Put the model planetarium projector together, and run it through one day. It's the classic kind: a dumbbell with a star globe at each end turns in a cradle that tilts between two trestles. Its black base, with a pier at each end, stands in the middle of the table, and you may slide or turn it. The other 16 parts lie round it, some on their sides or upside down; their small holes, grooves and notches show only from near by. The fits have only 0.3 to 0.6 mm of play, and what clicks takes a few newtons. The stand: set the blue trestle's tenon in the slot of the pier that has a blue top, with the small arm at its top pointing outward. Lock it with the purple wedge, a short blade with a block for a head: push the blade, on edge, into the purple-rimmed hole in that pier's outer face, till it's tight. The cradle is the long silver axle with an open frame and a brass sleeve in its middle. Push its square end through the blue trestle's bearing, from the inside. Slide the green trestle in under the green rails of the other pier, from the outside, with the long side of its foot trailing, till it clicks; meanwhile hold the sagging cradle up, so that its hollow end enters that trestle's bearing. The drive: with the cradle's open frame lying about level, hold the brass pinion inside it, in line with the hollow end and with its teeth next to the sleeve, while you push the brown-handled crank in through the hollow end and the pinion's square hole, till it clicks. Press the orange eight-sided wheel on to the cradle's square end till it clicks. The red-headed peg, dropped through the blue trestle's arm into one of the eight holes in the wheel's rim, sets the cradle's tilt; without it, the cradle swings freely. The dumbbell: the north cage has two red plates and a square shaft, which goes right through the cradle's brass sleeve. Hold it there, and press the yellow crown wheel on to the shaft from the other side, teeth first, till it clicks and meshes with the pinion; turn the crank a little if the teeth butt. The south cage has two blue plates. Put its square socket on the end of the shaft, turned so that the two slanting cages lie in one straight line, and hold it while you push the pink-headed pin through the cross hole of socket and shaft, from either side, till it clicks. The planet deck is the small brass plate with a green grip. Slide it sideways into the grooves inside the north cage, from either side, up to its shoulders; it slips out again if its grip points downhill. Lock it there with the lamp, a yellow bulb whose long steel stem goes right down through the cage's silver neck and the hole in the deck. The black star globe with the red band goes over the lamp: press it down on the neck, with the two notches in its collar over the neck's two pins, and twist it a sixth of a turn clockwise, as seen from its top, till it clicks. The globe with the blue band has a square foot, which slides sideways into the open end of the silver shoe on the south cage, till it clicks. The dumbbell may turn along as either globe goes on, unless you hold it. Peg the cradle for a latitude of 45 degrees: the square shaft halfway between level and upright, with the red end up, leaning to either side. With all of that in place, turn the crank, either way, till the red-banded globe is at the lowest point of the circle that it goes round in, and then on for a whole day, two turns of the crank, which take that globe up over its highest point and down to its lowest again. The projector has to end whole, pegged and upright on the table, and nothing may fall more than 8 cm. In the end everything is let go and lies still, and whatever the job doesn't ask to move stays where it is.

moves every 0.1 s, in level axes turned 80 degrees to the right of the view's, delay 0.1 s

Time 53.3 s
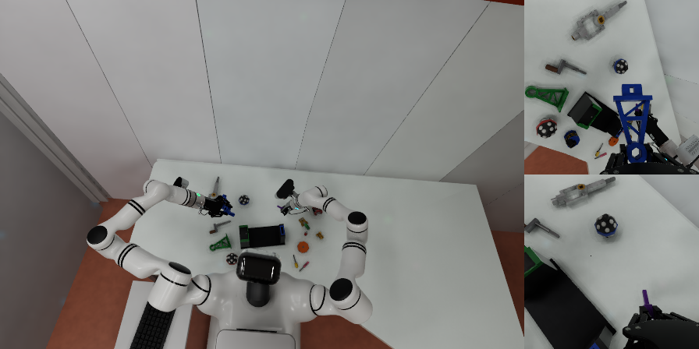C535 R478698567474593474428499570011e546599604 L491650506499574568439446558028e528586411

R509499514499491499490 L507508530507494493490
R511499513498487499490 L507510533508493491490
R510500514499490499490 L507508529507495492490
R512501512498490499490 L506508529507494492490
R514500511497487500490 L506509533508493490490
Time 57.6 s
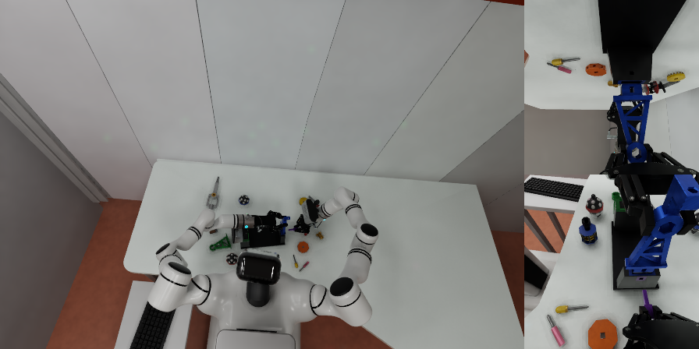C535 R504700575497586450400501507011e553607610 L504672561506525597400500506028e534631447

L500503500
L500502500
L500502500e495497501
L500504501e495497502
L499508500
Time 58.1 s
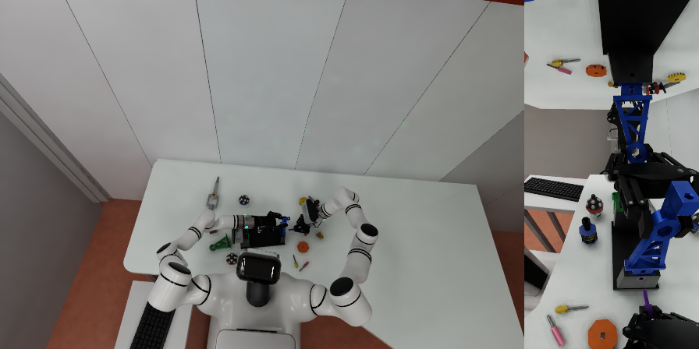C535 R504700575497586450400501507011e553607610 L504672562506524597400501507028e534631448

L500509499
L501507500
L500508500
L500506500
L501504500
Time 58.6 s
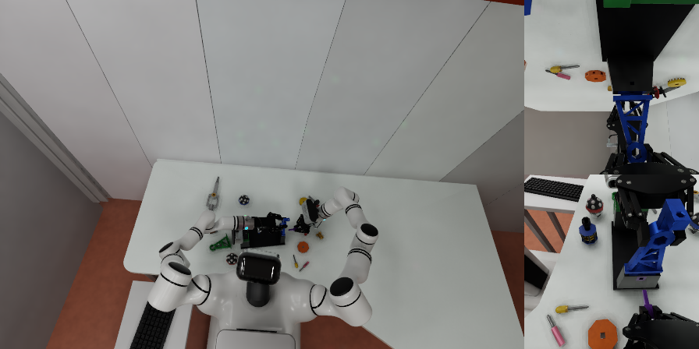C535 R504700575497586450400501507011e553607610 L503676562506525597400500506028e534631450

L501503500
L500503500
L500503500
L501503500
L501503500
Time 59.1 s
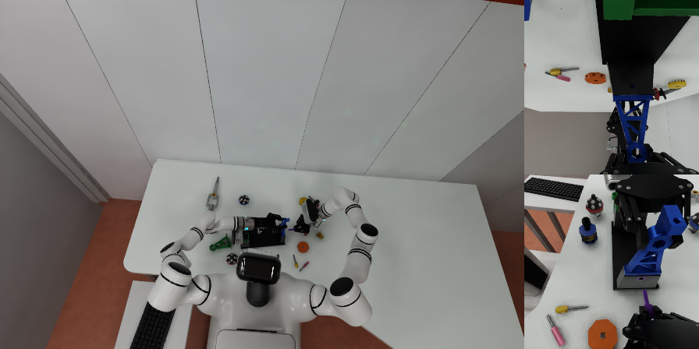C535 R504700575497586450400501507011e553607610 L503677561506525597400500506028e534631451

L500503500e495497501
L500502500e495497500
L500502499
L500503499
L500503499
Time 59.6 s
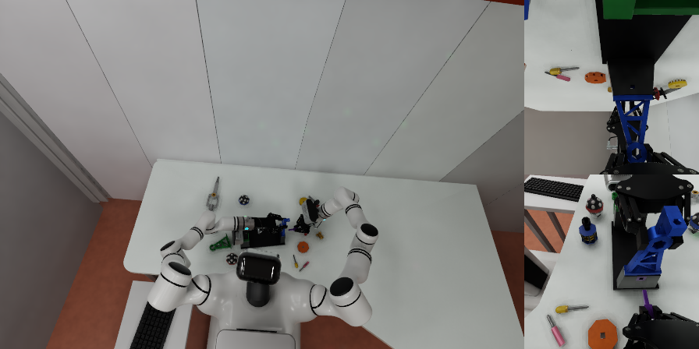C535 R504700575497586450400501507011e554607611 L503677562506524597400500506028e533631451

L500502499
L500502499
L500502499
L500502499
L500502499
R500500493 L500502500499501500514
R501500486500500501490 L500502500499501500510
R501500491 L500498492500500500507
L499493488
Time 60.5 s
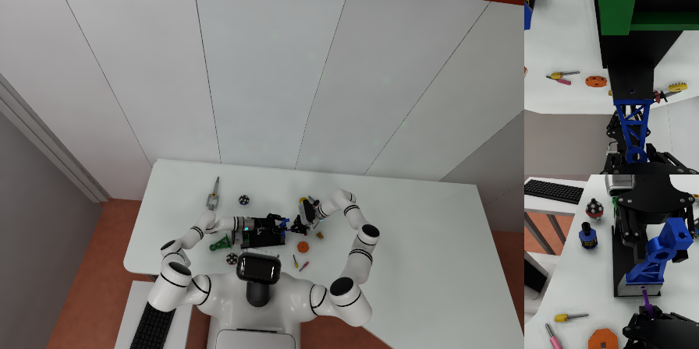C535 R504700570497586449400500506011e554607612 L504678561507525596400500507036e533630450

R500501503 L498496486
L500496493
L500495495
L501495495
L500496494
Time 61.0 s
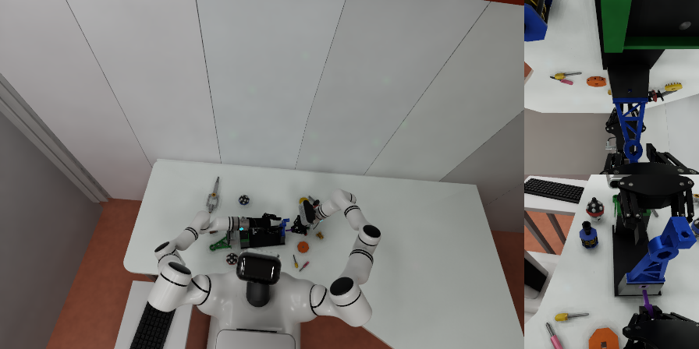C535 R504700571497586450400500507011e555607612 L503677555506526596400500507036e533630446

L500496494
L500495494
L500495494
L500496496
L500497499
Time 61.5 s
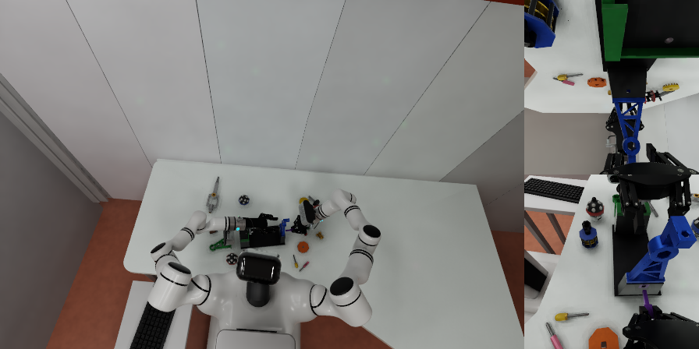C535 R504700571497586450400500507011e555607612 L503676552506526596400500507036e534629443

L501496501
L501496501
L500497501
L500498501
L500498501
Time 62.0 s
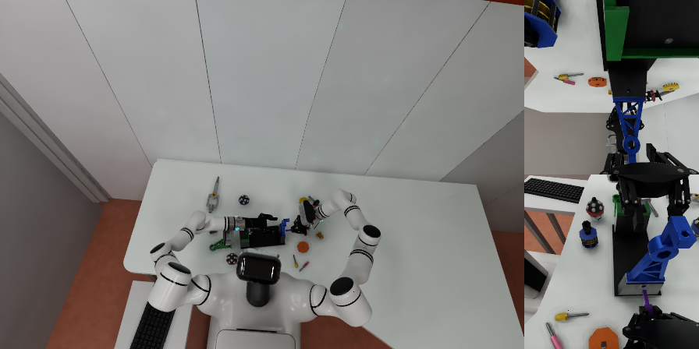C535 R504700571497586450400500507011e555607612 L503676552507525596400500507036e534629443

L500498501
hold
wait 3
R500500498
R500499497
R500499497
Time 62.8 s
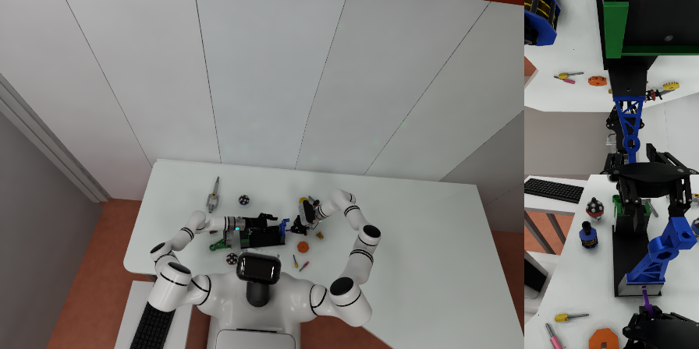C535 R504700570497586450400500507011e555607612 L503675552507525597400500507036e534629443

R500500498
R500500498
R500500498
R499500498
R499500497
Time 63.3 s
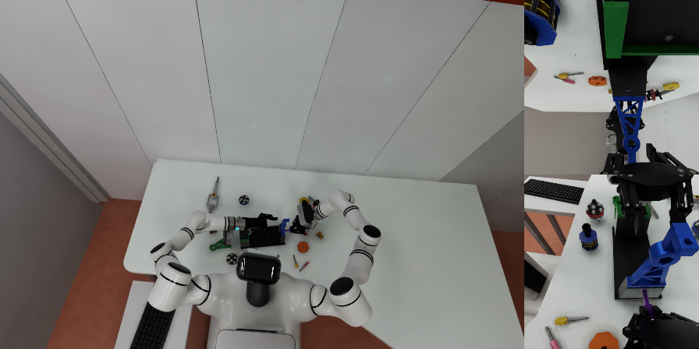C535 R504700570497586450400500507011e555607612 L503675552507525597400500507036e534629443

R500500497
R500500495
R500501496
R500501497
R500500496
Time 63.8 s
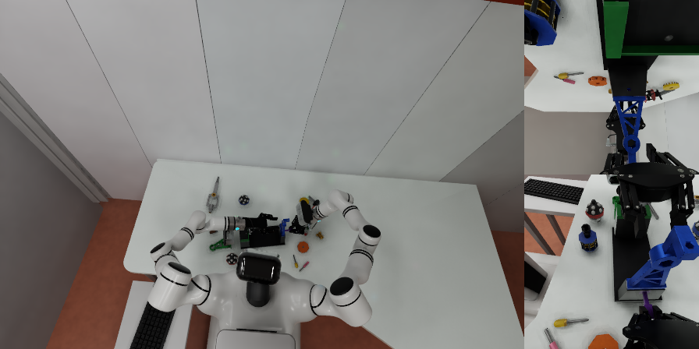C535 R504700569497586450400500507011e555607612 L503675552507525597400500507036e534629443

R500500496
R500500494
R499501492
R499500492
R500500500
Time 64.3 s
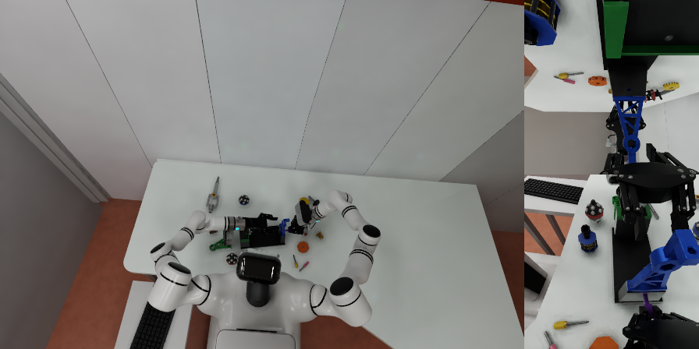C535 R504700568497587451400500507011e555607612 L503675552507525597400500507036e534629443

R500500500500500500490
hold
hold
hold
hold
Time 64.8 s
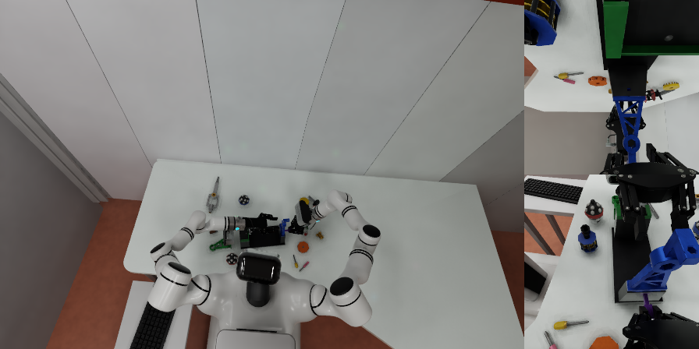C535 R504700568497587451400501507011e555607612 L503675552507525597400500507036e534629443

R500500496
R499500494
R499500494499499500490
R499500492
R499500490
R499500490
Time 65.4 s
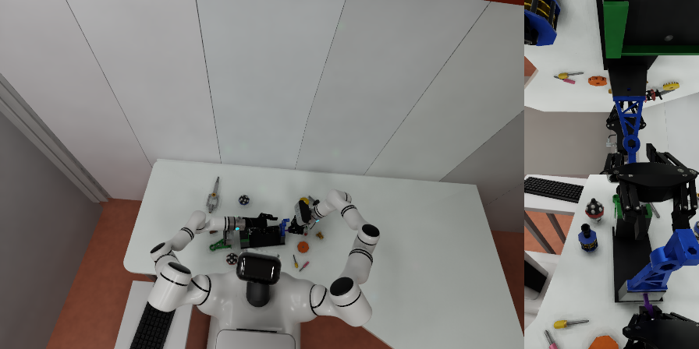C535 R504701568497587452400501507011e554607611 L503675552507525597400500507036e534629443

R499500489
R499499488
R500500500500500500490
R500500500
R500500503
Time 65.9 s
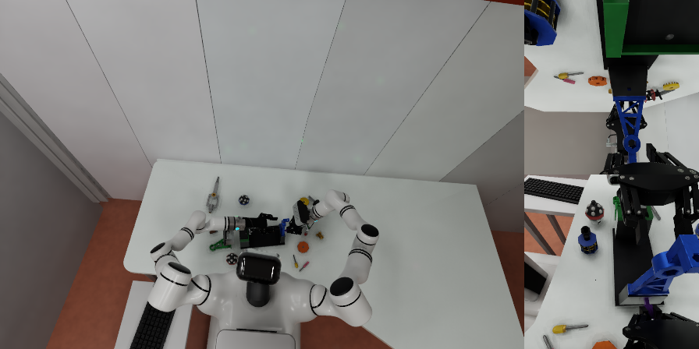C535 R503701567497587451400501507011e554607611 L503675552507525597400500507036e534629443

hold
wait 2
R500500498
R499500495499500501490
R499500495
R500500496
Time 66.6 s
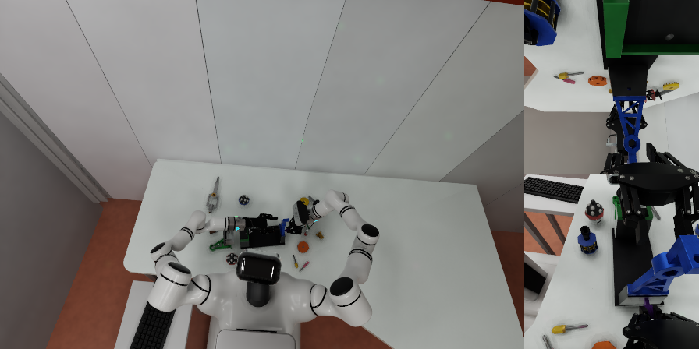C535 R503701566497587451400500507011e554607611 L503675552507525597400500507036e534629443

R500500497
R500501496
R500501495
R499501494
R500500500
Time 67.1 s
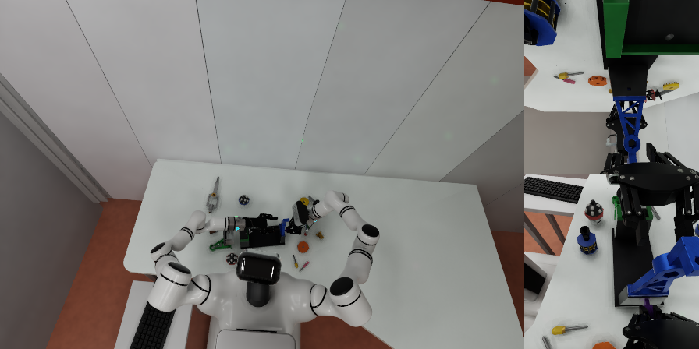C535 R503701566497587451400500507011e554607611 L503675552507525597400500507036e534629443

hold
hold
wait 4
R500500498
R500500497
R500500496
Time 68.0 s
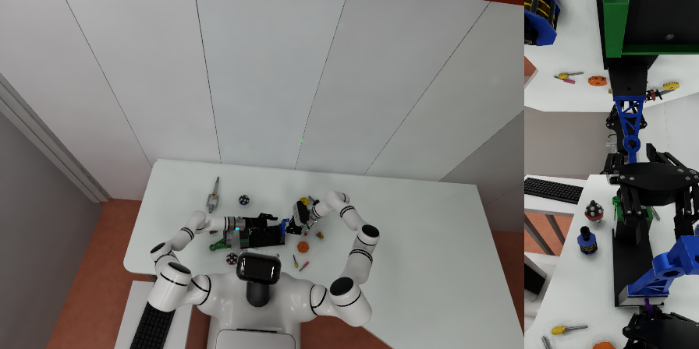C535 R503701566497587451400500507011e554607611 L503675552507525597400500507036e534629443

R499500495
R499501494
R499501494
R500500500
hold
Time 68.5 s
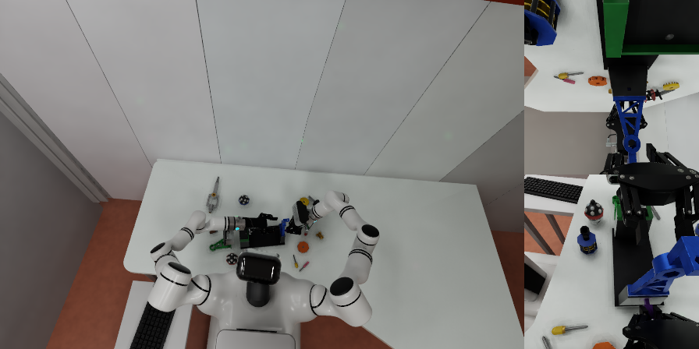C535 R503701566497587451400500507011e554607611 L503675552507525597400500507036e534629443

hold
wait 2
R500500500
R500500502
hold
hold
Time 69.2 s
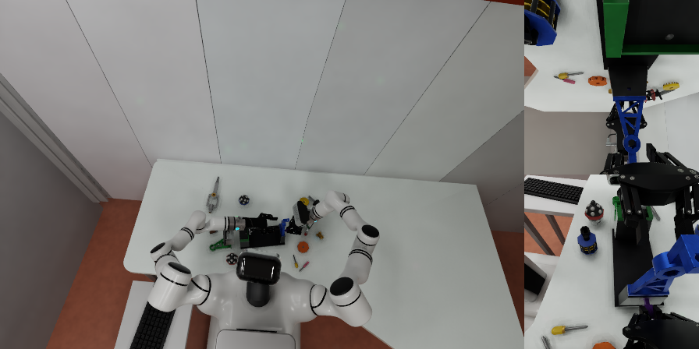C535 R503701566497587451400500507011e554607611 L503675552507525597400500507036e534629443

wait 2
R500499499502499499490
R499499497503498498490
R499500496
R499500496
R499500495
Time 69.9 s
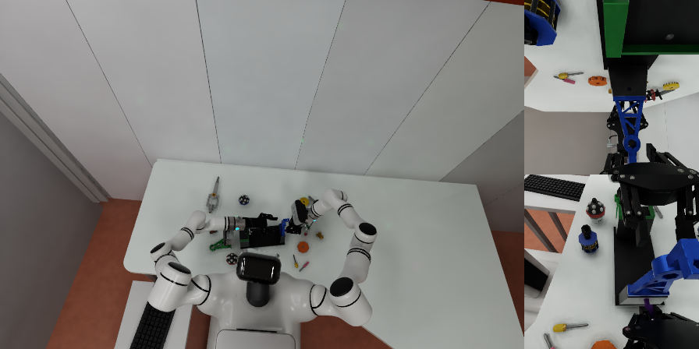C535 R503701566499588453400502505011e553606610 L503675552507525597400500507036e534629443

R499501495
R499501494
R499501493
R500500500
hold
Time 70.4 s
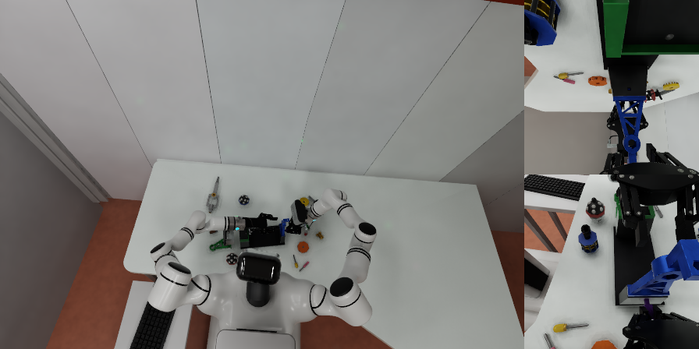C535 R503701566499588453400502505011e552606609 L503675552507525597400500507036e534629443

hold
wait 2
R500500498
R500499497
R500499496
R499500495
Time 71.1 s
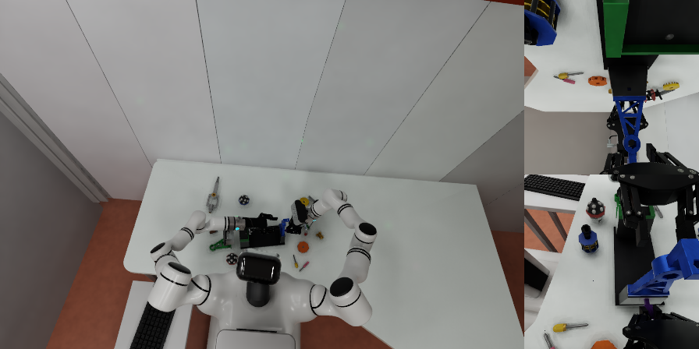C535 R503701566499588453400502505011e553606610 L503675552507525597400500507036e534629443

R499500494
R499500493
R499500493
R499500493
R499500493
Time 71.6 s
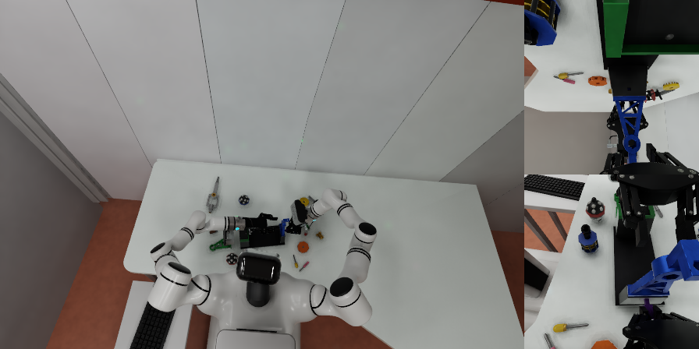C535 R503701566499589454400502505011e552606610 L503675552507525597400500507036e534629443

R499500493
R499500493
R499500493
R499500493
R499500493
R499500493
R499500493
R500500495
R500500498
R500500501500500500490
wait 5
R500500499499501500490
R500500497497501500490
R500501496
R500501495
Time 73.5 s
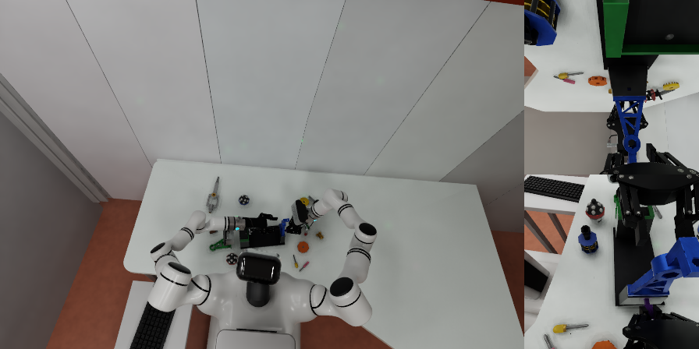C535 R503701566499588452400502506011e553607609 L503675552507525597400500507036e534629443

R499501495
R499501494
R499501494
R499501494
R499500494
R499500494
R499500494
R499500494
R499500494
R499500494
R499500494
R499500494
R499500495
R499499497
R499499496
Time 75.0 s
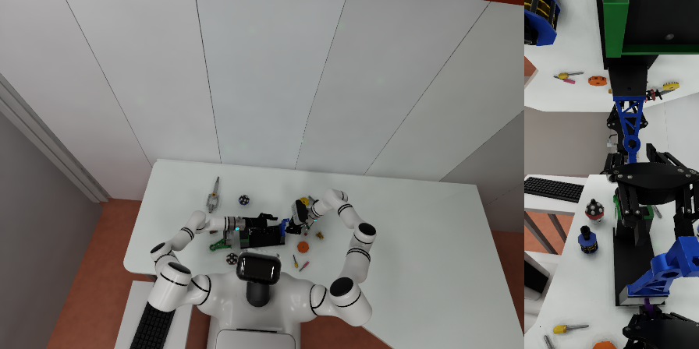C535 R503701566499588452400502506011e553607609 L503675552507525597400500507036e534629443

R499499495
R499500494
R499500493
R499500493
R499500493
R499500493
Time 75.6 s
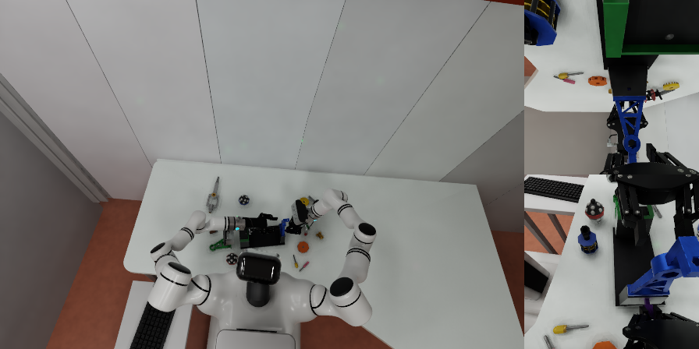C535 R503701566499588452400503506011e553607609 L503675552507525597400500507036e534629443

R499500493
R499500493
R499500493
R499500493
R499500493
R499500493
R499500493
R499500495500499501490
R499500498
R499500500501500501490
R500500502
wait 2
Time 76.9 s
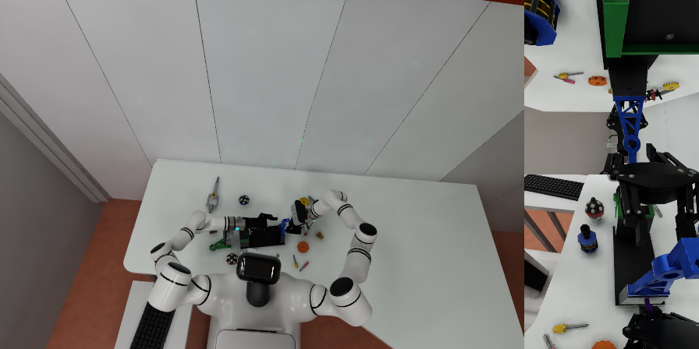C535 R503701566499588453400502506011e553606610 L503675552507525597400500507036e534629443

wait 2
R499499500503500500490
R499499499505499500490
R499499499505498500490
R499499498504499500490
R499500497
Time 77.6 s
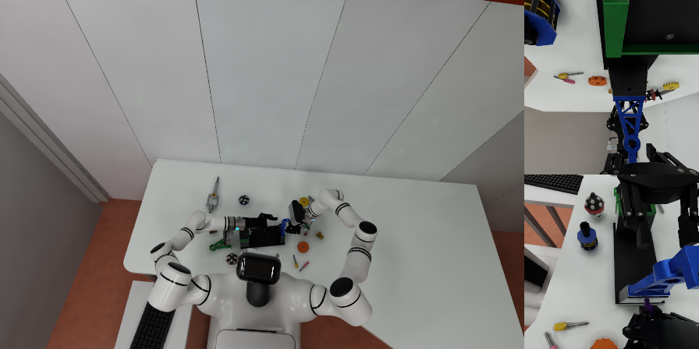C535 R503701566499591459400502506011e552605610 L503675552507525597400500507036e534629443

R499500497
R499501496
R499501495
R499501495
R499501495
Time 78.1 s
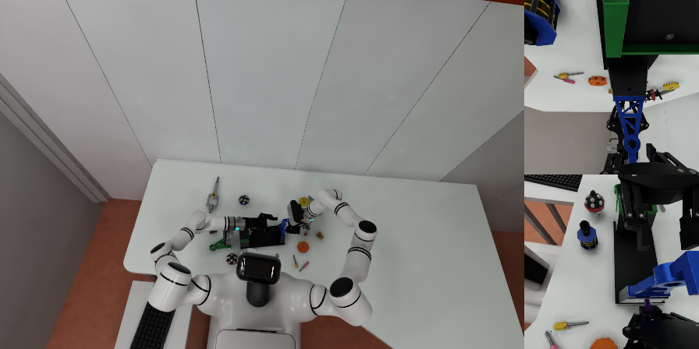C535 R503701566500592460400502505011e551604610 L503675552507525597400500507036e534629443

R499501496
R499501496
R499501496
R499501496
R499501496
R499501496
R499500497
R499499498
R499500497
R499500496
R499500495
R499500495
R499500495
R499500495
R499500495
R499500496
R499500496
R499500495
R499500495
R499500496
R499500496
R499499495
R499499495
R499499495
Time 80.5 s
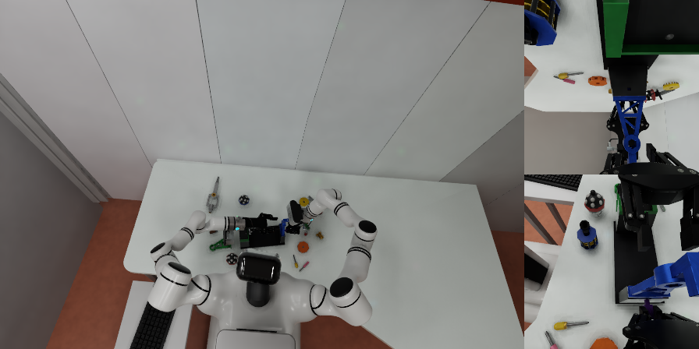C535 R503701565500592461400502505011e551604610 L503675552507525597400500507036e534629443

R499499494
R499499494
R499499494
R499499494
R499499494
R499499494
R499499494
R499499494
R499499494
R499499494
R499498494
R499498494
R499497494
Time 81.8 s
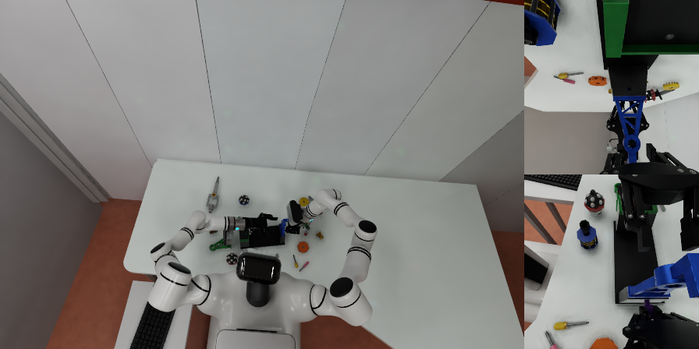C535 R503701565499592461400502505011e551604610 L503675552507525597400500507036e534629443

R499497493
R499497492
R499496492
R499496491
R499496491
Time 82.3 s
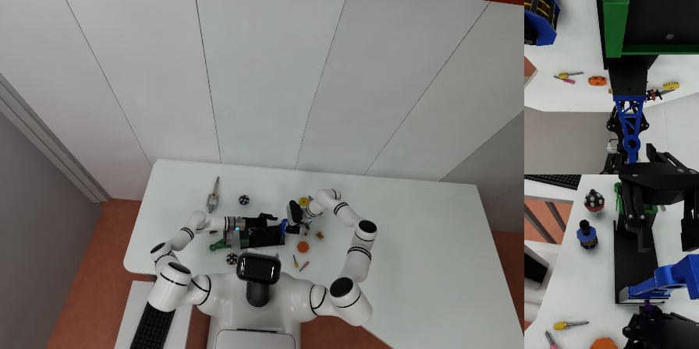C535 R503701565499592462400502506011e551604610 L503675552507525597400500507036e534629443

R499496491
R498496491
R498496491
R498496491
R499496493
R499497495
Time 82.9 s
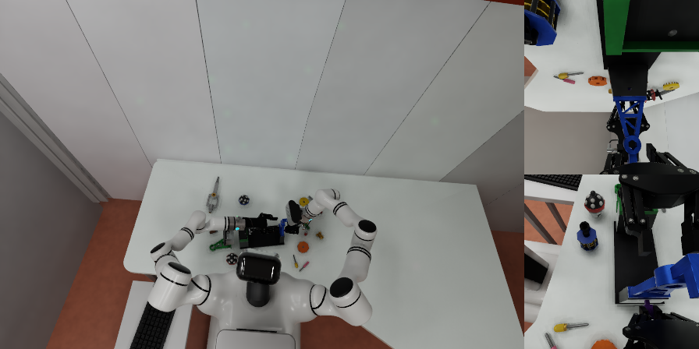C535 R503700564500592461400502505012e551604610 L503675552507525597400500507036e534629443

R499498497
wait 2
R500500499
R500501500
R500502500
R500503500
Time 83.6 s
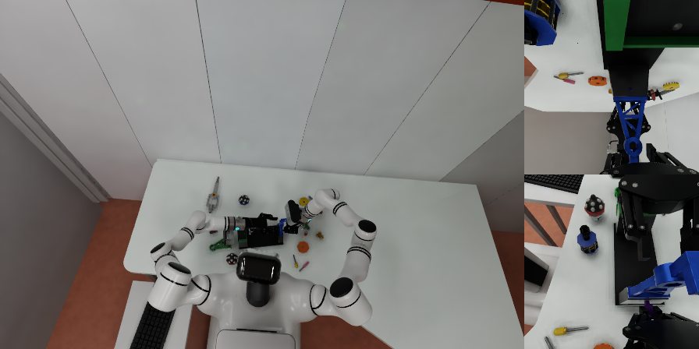C535 R503700563499592460400502505012e551604609 L503675552507525597400500507036e534629443

R500503501
R500503501
R500502501
hold
hold
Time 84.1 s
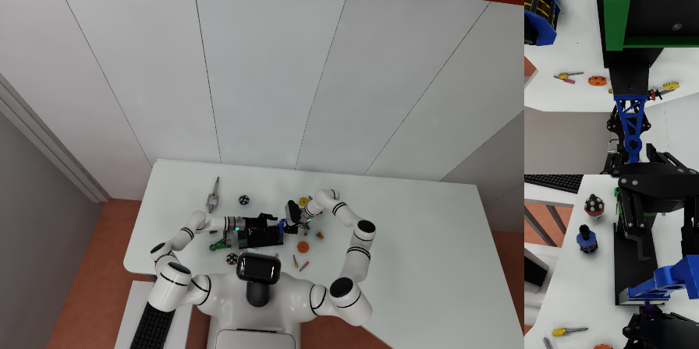C535 R503700563499591460400502505012e551604609 L503675552507525597400500507036e534629442

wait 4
R500501501501501500514 L497502496497500507525
R500501501501501500510 L493503491494500515525
R501494506501500500506 L490506486492500518515
R502487513 L489507484492500518500
R505478518 L489506484492501516500
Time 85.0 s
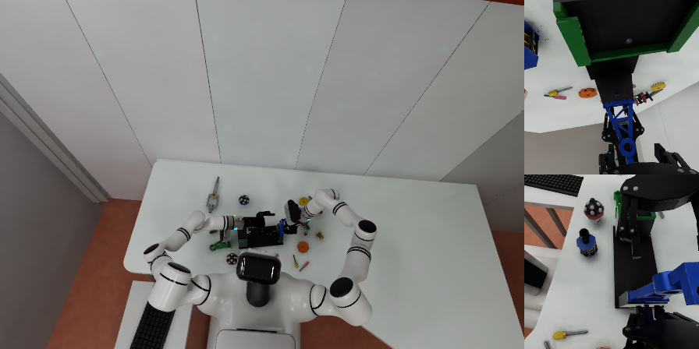C535 R503697563499591459400502506020e552602611 L500677548500535594403477509061e534627436

R510474522503500501500 L490506485493501515500
R510480523504501501500 L492504489495501511500
R514484525504501500500 L493505489495501509500
R520484527505501500500 L492505488494502511500
R523484530505501501500 L491505487493502511500
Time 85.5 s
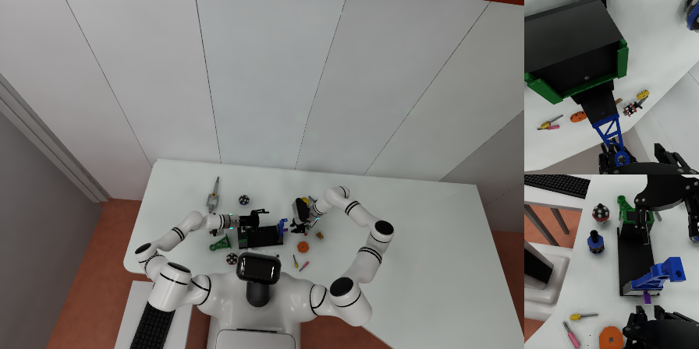C535 R509686571498592462400500506020e557595620 L495679542494544590410458515061e534623431

R513491522504501501500 L494503491496501506500
R504499513503502500500 L491503489495502509500
R501501505 L488506483492503515500
R501502505 L484507479490504517500
R501502505 L485507478490504516500
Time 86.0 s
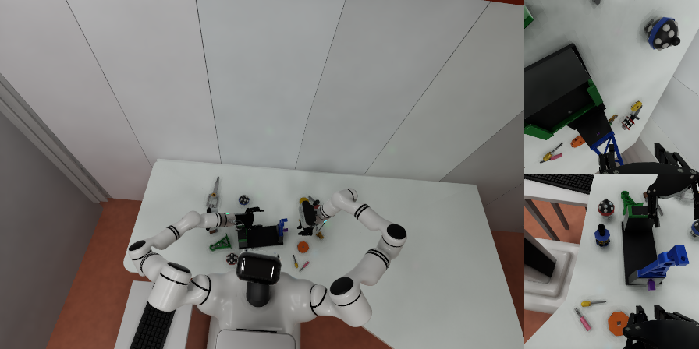C535 R512683575497593464400499507020e562591625 L490682535488553584422443525061e531618426

R501502505 L483507477490504516500
R501501503 L484507477489505515500
R501501502 L483507477488506515500
L483506477489506516500
L483507477489506515500
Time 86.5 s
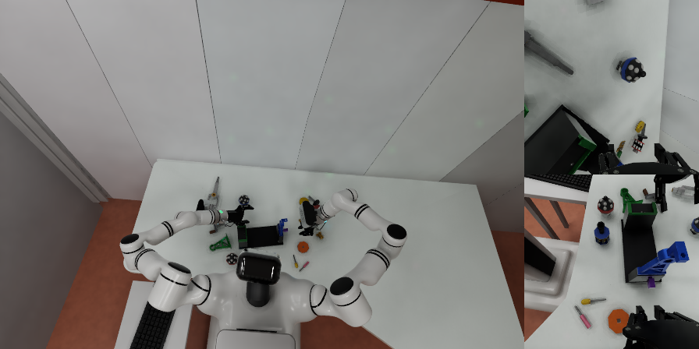C535 R512684576497594465400499507020e562591625 L482686523478564574443430543061e528610422

L483507476488506514500
L482506477488507514500
L482506477487508513500
L483507477487507512500
L481506477487508513500
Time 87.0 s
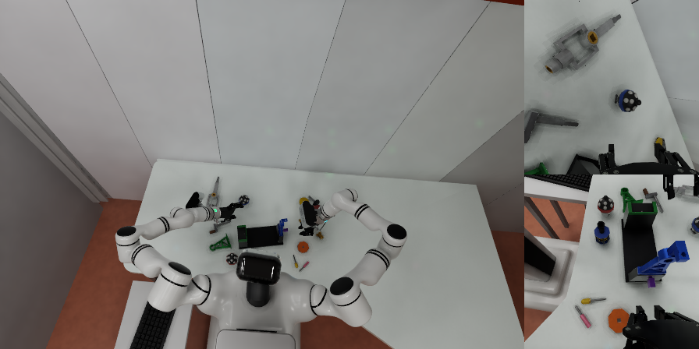C535 R512684576497594465400499507020e562591625 L473690511471573561466432565061e524603421

L483506477487509513500
L483506477486508512500
L485508477486508511500
L485506479486509510500
L485507478485509509500
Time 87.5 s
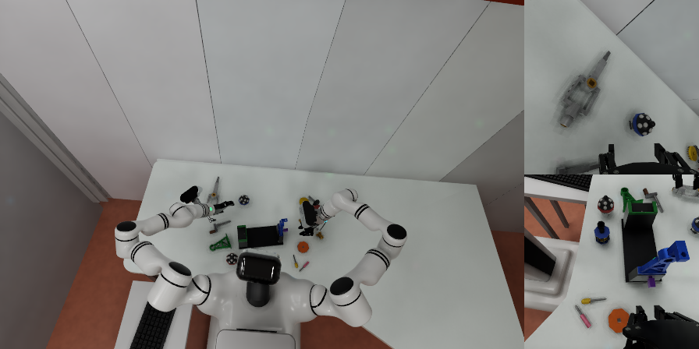C535 R513684576497594465400499507020e562591625 L465693499463580548490446583061e522600422

L485506479485509510500
L486506481486509509500
L488506482486509508500
L488504484485509508500
L489505484484510507500
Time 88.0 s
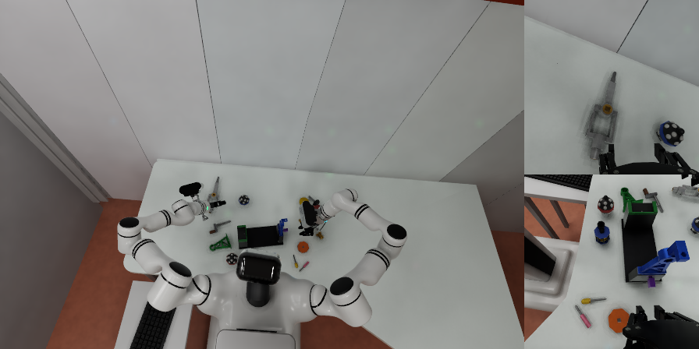C535 R513684576497594465400499507020e562591625 L458696489457584532512470595061e519598425

L489505487485510506500
L490504489487508505500
L494503493491506504500
L495504496494504503500
L496506497495503502500
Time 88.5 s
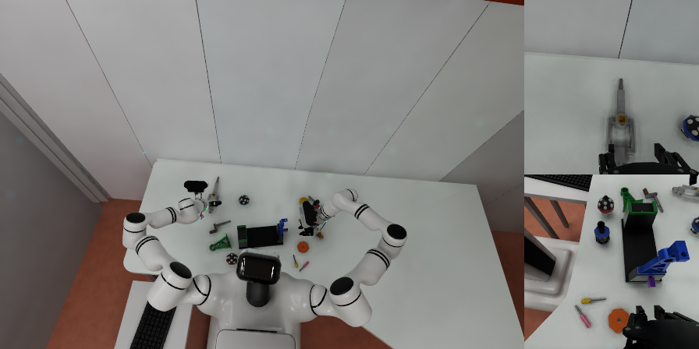C535 R513684576497594465400499507020e562591625 L454699484453586521526491596061e516598429

L496505499496503501500
L496505499496502501500
L496505499496502501500
L496506499496503501500
L497504499
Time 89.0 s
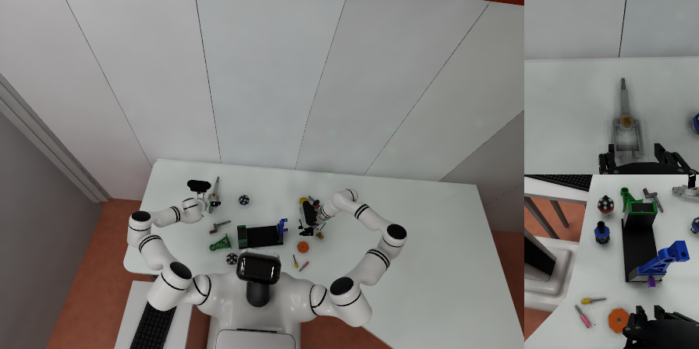C535 R513684576497594465400499507020e562591625 L452701483452586516531499595061e515599432

hold
hold
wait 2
L495508502
L491515503
L493516504
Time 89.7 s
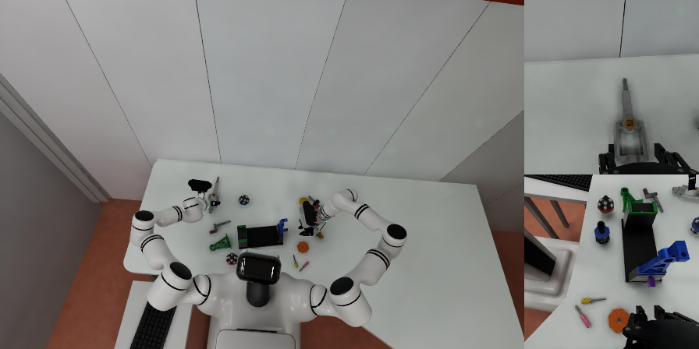C535 R513684576497594465400499507020e562591625 L449705483452586516531500595061e515601434

L495512504
L496509503
L497508503
L497507503
L497507502
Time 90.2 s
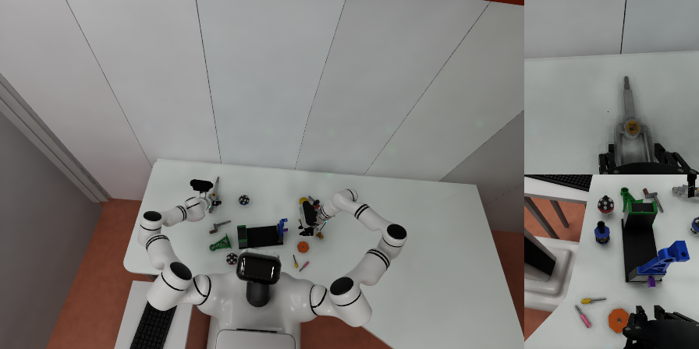C535 R513684576497594465400499507020e562591625 L447710484452586516531500595061e514605439

L497506502
L498506502
L498506503
L499504501
L500501501500500500460
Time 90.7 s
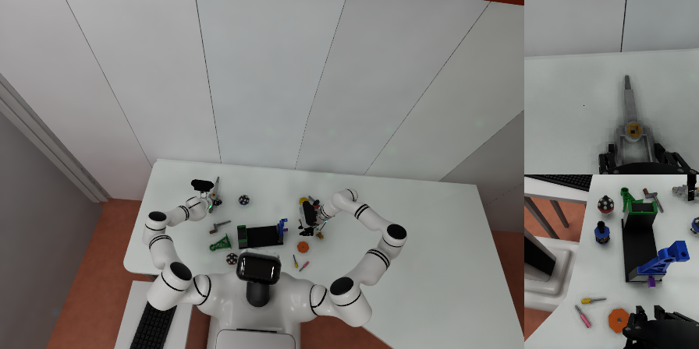C535 R513684576497594465400499507020e562591625 L446713485452586516531500595061e514607442

L500500500500500500460
L500500500500500500460
L500500500500499500460
L500500500500499500460
hold
